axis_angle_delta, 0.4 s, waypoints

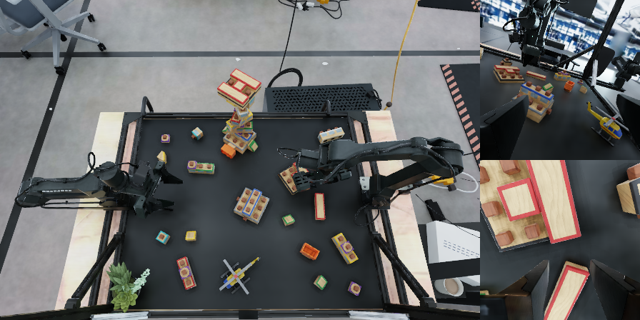R 42 -251 62, 1 2 -100, 27 -96 -2, 37. L -26 218 181, -17 -99 1, -92 16 36, 80. Camera -295 17 1010, 41 0 -91, 0 -100 0

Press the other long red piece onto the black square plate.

right position: -3.8 -1.9 0.3; rotation: -0.13 0.49 -0.86 21.4; gripper: 3.6
left position: 0.0 0.0 0.0; rotation: -0.46 -0.07 0.89 0.1
